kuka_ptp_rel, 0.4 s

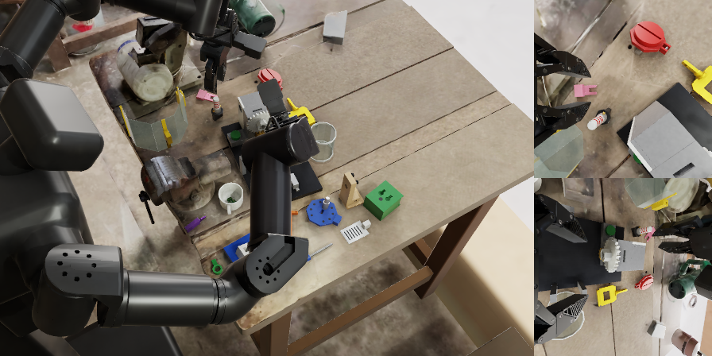R joints -69 -19 67 -87 -24 52 39, 557 92 96, 24 58 -78, 97 -16 18, 91. L joints -103 42 -112 -80 48 73 -48, 507 347 63, -6 6 -100, -76 -65 0, 46. Camera 103 -640 1211, 27 47 -84, 87 -49 0

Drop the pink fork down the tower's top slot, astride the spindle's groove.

L: PTP_REL {A1 2.13, A2 -0.30, A3 1.46, A4 1.68, A5 1.08, A6 0.92, A7 2.22}
L: GRIP(46.2)
